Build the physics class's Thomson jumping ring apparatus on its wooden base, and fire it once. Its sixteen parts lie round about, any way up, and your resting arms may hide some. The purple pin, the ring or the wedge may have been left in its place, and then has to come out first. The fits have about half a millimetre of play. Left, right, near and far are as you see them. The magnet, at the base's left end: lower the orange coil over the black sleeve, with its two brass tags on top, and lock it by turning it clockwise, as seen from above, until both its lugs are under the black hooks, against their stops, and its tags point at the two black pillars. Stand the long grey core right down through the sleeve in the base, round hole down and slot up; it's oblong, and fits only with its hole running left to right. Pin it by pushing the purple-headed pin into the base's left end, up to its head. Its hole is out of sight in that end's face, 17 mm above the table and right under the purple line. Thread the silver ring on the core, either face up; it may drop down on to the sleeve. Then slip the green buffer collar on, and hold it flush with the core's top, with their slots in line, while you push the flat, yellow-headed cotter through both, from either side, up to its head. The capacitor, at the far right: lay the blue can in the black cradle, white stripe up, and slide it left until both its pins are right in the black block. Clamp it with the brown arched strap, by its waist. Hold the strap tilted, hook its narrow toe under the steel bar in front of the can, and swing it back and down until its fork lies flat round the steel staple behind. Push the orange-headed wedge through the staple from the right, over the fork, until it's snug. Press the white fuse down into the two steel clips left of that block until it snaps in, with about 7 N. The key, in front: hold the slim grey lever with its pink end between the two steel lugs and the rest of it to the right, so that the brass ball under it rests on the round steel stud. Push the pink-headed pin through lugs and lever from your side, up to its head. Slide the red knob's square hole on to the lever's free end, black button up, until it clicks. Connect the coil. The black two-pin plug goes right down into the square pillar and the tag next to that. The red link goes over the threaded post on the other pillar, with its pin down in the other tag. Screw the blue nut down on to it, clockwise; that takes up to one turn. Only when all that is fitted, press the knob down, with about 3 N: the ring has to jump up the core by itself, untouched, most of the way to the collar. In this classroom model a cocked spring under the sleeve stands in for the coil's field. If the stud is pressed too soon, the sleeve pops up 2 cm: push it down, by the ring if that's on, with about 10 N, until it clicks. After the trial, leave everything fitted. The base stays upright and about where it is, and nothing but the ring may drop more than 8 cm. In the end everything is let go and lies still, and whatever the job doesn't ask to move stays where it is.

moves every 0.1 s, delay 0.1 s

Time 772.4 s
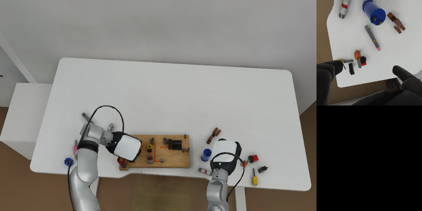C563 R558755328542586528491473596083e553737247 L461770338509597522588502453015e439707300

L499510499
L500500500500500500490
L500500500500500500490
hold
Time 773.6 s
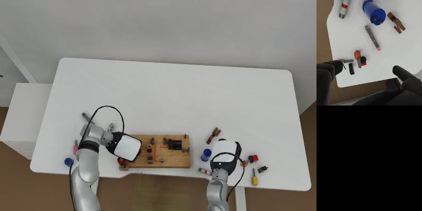C563 R558755328542586528491473596083e553737247 L461771338509597522589502454015e439708300

L499502499
L498504498499500501490
L497506497
L496507496498500502490
L497508496498501502490
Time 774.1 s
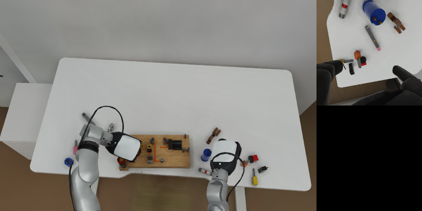C563 R558755328542586528491473596084e553737247 L461772338509597522589502454015e439708300

L496508496498500502490
L496508496499500503490
L498509496499501503490
L498510495498501502490
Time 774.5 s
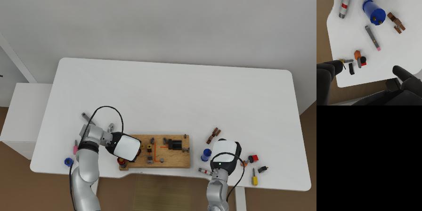C563 R558755328542586528491473596084e553737247 L461772338509597522589502454015e439708300

L500500500500500500490
hold
L501502499
hold
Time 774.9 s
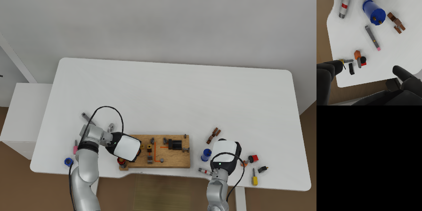C563 R558755328542586528491473596084e553737247 L461772338509597522589502454015e439708300

hold
hold
hold
L501501498501503499490
L500501497503505497490
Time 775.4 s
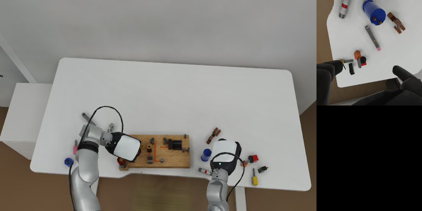C563 R558755328542586528491473596084e553737247 L461772338511597523588501453015e437708300

L499501498504500495490
L497502499503493494490
L499502498504496496490
L500502497506501499490
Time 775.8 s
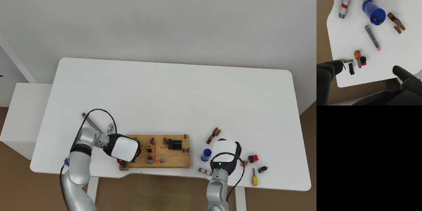C563 R558755328542586528491473596084e553737247 L460771338517595528590497457015e432707298

L502504497505505504490
L502504497502506507490
L499505498497500507490
L498506499494494506490
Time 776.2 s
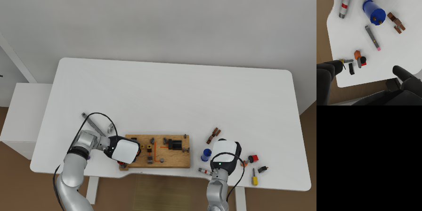C563 R558755328542586528491473596084e553737247 L461772338513594531588504453015e430706297

L498506499493496501490
L499507499493500498490
L500500500500500500490
L500500500500500500490
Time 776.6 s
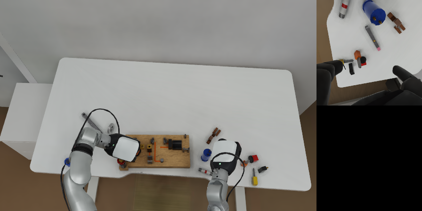C563 R558755328542586528491473596084e553737247 L460772338513596525590499457015e434707298

L504502498
L500500500
hold
hold
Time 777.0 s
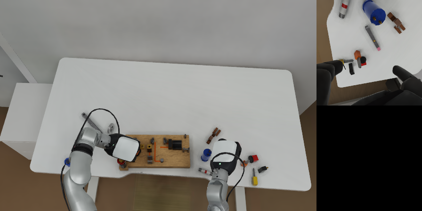C563 R558755328542586528491473596084e553737247 L460772338512596525590500457015e434707298

hold
L500502498
L499504497499501501491
L498507495498501502491
L496508494498500503491
